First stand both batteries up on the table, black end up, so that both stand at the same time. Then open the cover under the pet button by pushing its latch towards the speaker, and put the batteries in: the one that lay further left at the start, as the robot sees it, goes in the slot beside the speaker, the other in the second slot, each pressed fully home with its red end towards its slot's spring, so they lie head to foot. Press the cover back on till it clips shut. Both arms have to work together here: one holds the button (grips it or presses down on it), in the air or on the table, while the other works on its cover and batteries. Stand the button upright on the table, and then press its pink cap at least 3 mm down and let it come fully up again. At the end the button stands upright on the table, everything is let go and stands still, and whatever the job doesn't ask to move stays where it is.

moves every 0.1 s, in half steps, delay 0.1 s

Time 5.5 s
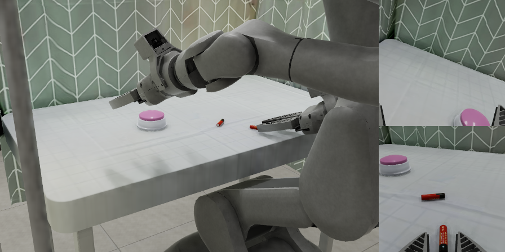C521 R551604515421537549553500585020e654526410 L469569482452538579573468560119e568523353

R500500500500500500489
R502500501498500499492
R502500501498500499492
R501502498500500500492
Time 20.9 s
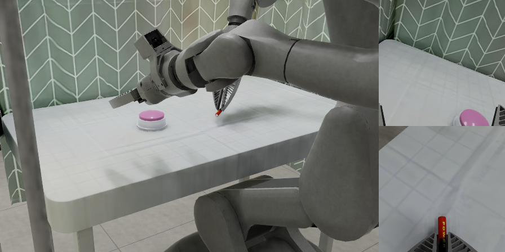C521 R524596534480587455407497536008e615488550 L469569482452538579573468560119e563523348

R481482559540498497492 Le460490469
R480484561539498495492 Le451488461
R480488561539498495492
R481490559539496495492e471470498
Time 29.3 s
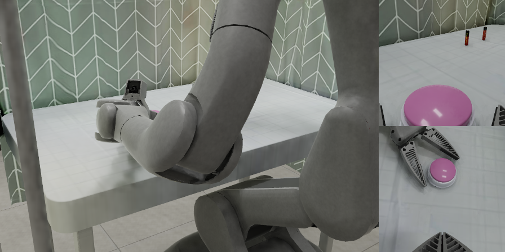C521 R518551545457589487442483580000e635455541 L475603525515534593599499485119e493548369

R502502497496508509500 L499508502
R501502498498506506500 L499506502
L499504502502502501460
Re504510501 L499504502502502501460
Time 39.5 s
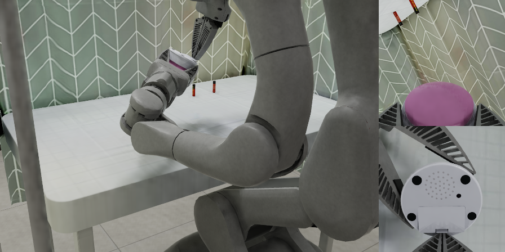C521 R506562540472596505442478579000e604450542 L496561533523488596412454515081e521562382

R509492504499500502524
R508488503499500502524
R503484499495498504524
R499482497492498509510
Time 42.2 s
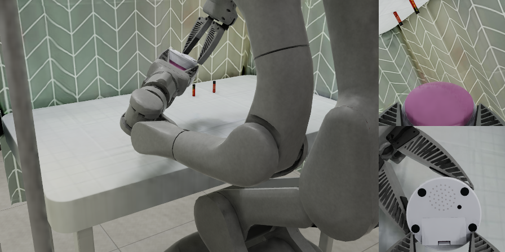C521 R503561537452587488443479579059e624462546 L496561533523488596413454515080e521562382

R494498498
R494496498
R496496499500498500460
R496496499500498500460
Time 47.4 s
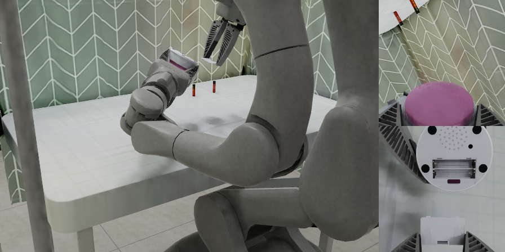C521 R519566545465594494440482578046e627460545 L496561533524488596413454515080e521562382

R556546513500496488490e517524504
R536532504498500492490
R537532505501498491490
R550542511502496489490
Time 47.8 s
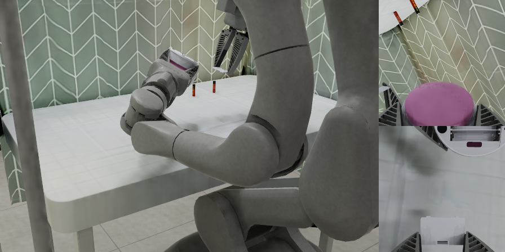C521 R527572548472596495437485576046e629463545 L496561533524488596413454515080e521562382

R559548512502496487490
R533528505500498493490
R532530502498498492490
R547542509500496488490
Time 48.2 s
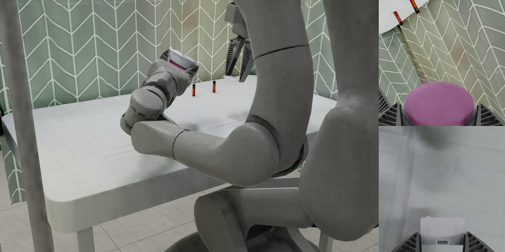C521 R537580551480598496435489575046e630464546 L496561533524488596413454515080e521562382

R556550510502496487490e507522504
R532530502500498493490e505518503
R535532501498500492490
R546542511500496488490
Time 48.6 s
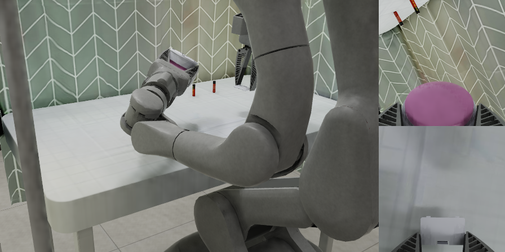C521 R546587553487599497433493574046e631467546 L496561533524488596413454515080e521562382

R553550510502496487490
R529530502500498493490
R523528501499498494490
R526534505500496493490
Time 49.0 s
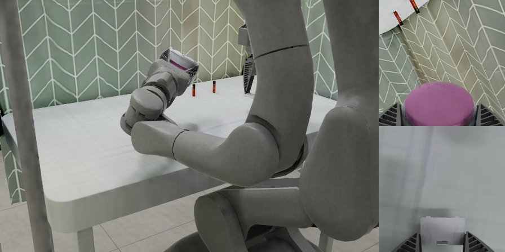C521 R553594555493600498431497573046e630468546 L496561533524488596413454515080e521562382

R526534500498496492490
R517522496
R509520497e501518503
R507522497e501520503
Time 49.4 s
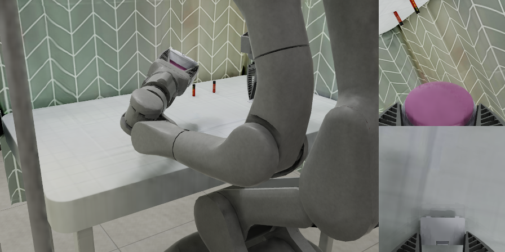C521 R556599556497600498430499571046e629470547 L496561533524488596413454515080e521562382

R505520496498500499490
R504516498
R500514500
R497514501
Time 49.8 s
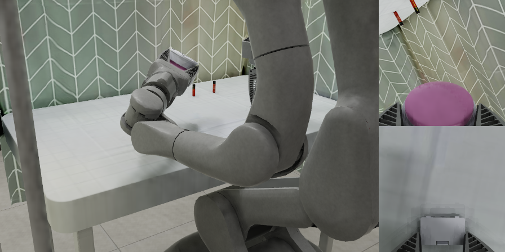C521 R558603556498600497430501571046e629473548 L496561533524488596413454515080e521562382

R498514499
R497512498
R496508499
R496504499
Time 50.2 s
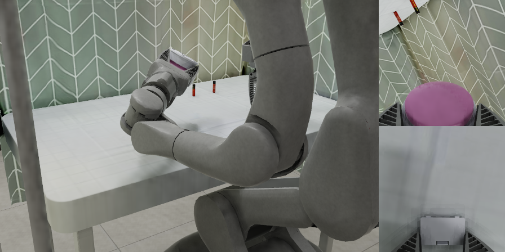C521 R558605556498600497430501572046e628474548 L496561533524488596413454515080e521562382

R496502499
R496500499
R496500499
R496500499
R496500499
hold
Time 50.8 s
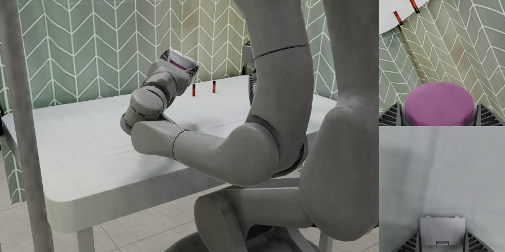C521 R558605556498600497430501571046e628474548 L496561533524488596413454515080e521562382

hold
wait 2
R500500500501500498519
R500500500501500498519
R502500501500500500517
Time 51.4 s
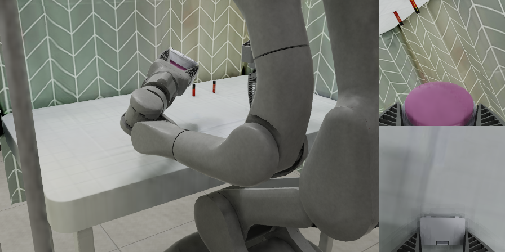C521 R557605556498600498429500571060e628474548 L496561533524488596413454515080e521562382

hold
hold
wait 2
R499482502
R496464502
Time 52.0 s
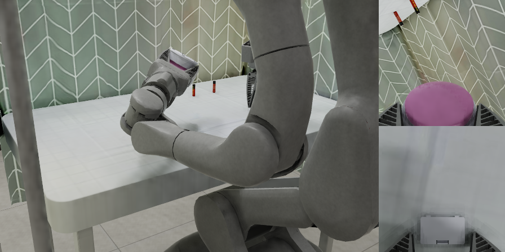C521 R557604556498600497430500571062e628473548 L496561533524488596413454515080e521562382

R482462510508488505500
R472468518516478508500
R466478519520472510500
R464482519521470511500
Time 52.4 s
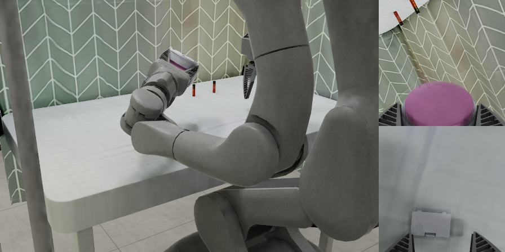C521 R553598560493600507421491561062e629469547 L496561533524488596413454515080e521562382

R463484517522470510494
R462484518523470508494
R465488520524470506494e496492499
R465488520524470506500e493494500
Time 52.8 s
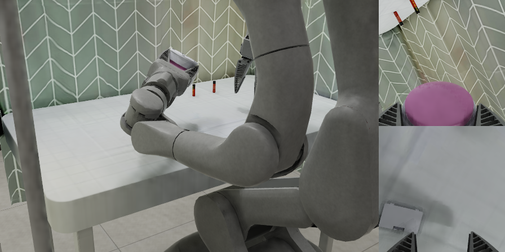C521 R546595564485597519412478542056e629466546 L496561533524488596413454515080e521562382

R468492520524472504500
R468490520527474503500
R466490523528474501495
R469490523528472501495
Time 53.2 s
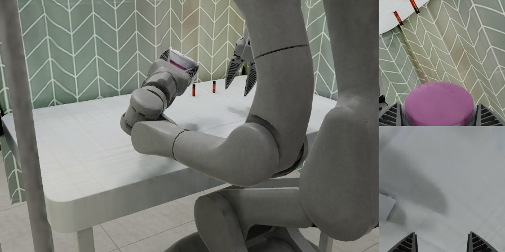C521 R539593568476592532407469519053e625464547 L496561533524488596413454515080e521562382

R467492521529472500495
R467492521529474500500
R467494521530476498500
R468496520528476497500
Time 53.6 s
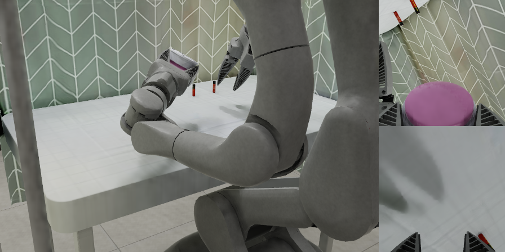C521 R531591574468583546406467494047e616462547 L496561533524488596413454515080e521562382

R466496519529476495495
R468496520532478495495
R465496520532478495495
R464496519532478495500e431518493
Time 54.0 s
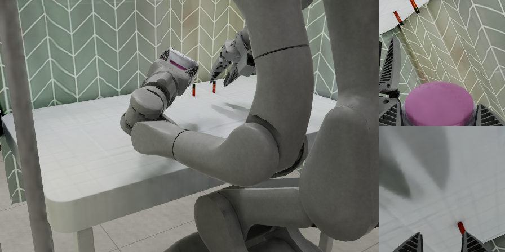C521 R524589578462573557408473473042e603462546 L496561533524488596413454515080e521562382

R463494521533478493500
R470498521533482490500
R466500519532482492495
R470502514526484493495
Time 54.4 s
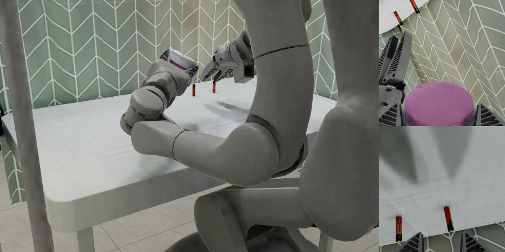C521 R516588584456559567413488453038e587467543 L496561533524488596413454515080e521562382

R476502511520488494500
R483506508515494495500
R488510507509496497500
R493510507506496499500e493522500
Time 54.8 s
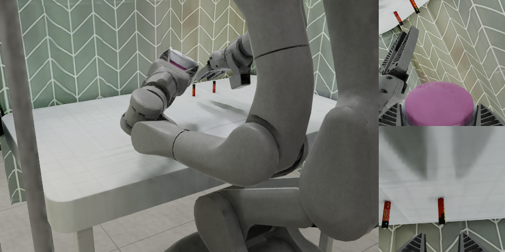C521 R513589586454553571415496447035e579471541 L496561533524488596413454515080e521562382

R495508508506498499500e498522503
R499510509506500499500
R499510509506500499500
R497508505506498499500
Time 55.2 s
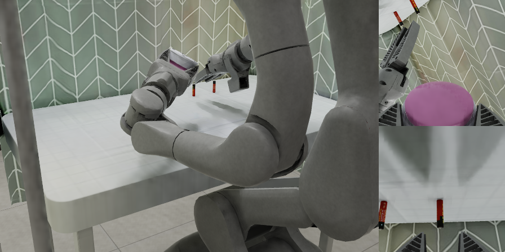C521 R511591587453551572416499446035e577474540 L496561533524488596413454515080e521562382

R498504503
hold
hold
hold
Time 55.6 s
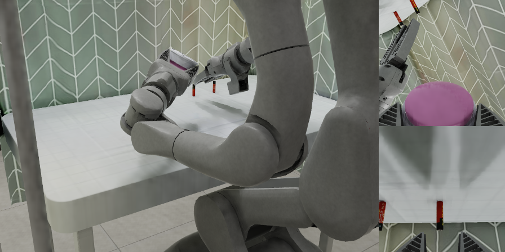C521 R511591587452550572416500445035e576476540 L496561533524488596413454515080e521562382

R493510515500500500494
R486520525500502500494
R490524522
R493524515
R494522513
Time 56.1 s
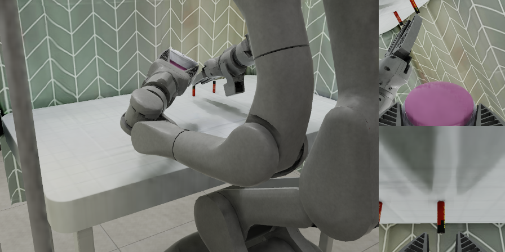C521 R508594592453549573416500446029e577479541 L496561533524488596413454515080e521562382

R495518511e518520512
R497514508e521516511
R502514508
R498512506
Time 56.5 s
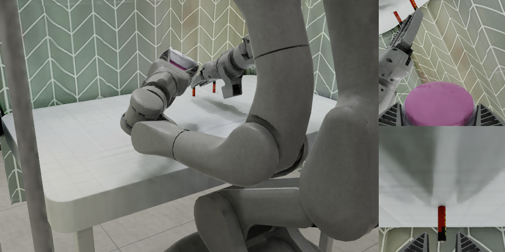C521 R508597595453549573416500446029e579482542 L496561533524488596413454515080e521562382

R495512504
R494510501
R493508500e520514510
R493508500e526516512
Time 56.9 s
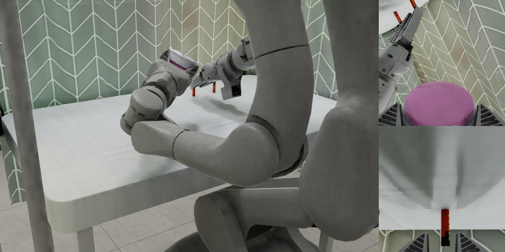C521 R506597595452549572417500445029e581483543 L496561533524488596413454515080e521562382

R506508506
R504506501
R499502497500500500470
R499502497500500500470
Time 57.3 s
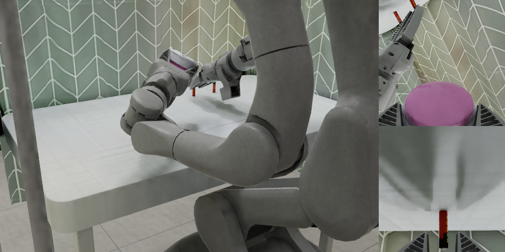C521 R507598596453550573416500446010e583485544 L496561533524488596413454515080e521562382

R499502497500500500490
R498500499500500500492
R498500499500500500492
R498500499500500500492
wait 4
R500482500
R501464498
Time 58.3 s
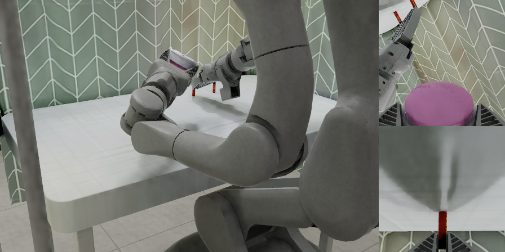C521 R506598596453550573416500446009e583483544 L496561533524488596413454515080e521562382

R501438496494496498492
R503422492488494497492e565406514
R502412487477492495492e599386512
R508412481468490494492
